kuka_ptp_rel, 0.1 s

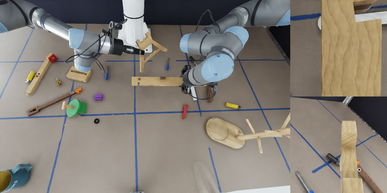R joints 29 -55 82 -4 127 -34, 327 38 213, -19 87 -45, 70 44 56, 15. L joints -48 -128 -90 -66 -138 -126, 472 251 141, -40 0 -92, 91 -4 -40, 45. Camera 807 5 703, -41 7 -91, 6 100 5

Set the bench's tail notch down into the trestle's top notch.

R: PTP_REL {A1 0.20, A2 -0.44, A3 -0.38, A4 -1.39, A5 1.46, A6 4.96}
R: GRIP(0.0)
L: GRIP(4.9)
